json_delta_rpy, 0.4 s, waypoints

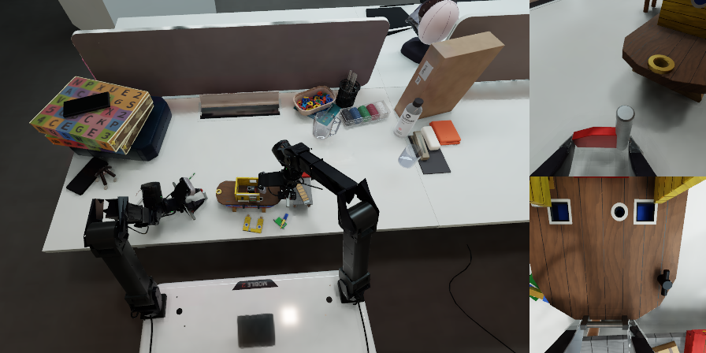R 332 -127 68, 1 15 -99, 99 -10 -1, 34. L 366 172 29, 46 -79 -42, -87 -50 -1, 40. Camera -124 -36 981, 50 -3 -87, -7 -100 -1

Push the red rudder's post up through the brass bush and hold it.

{"right": {"position": {"x": 1.8, "y": 13.6, "z": 2.3}, "rotation": {"roll": 3.3, "pitch": -0.7, "yaw": 0.5}}, "left": {"position": {"x": -0.1, "y": -0.1, "z": 0.0}, "rotation": {"roll": 0.0, "pitch": -0.1, "yaw": 0.0}, "grip": 0.33}}
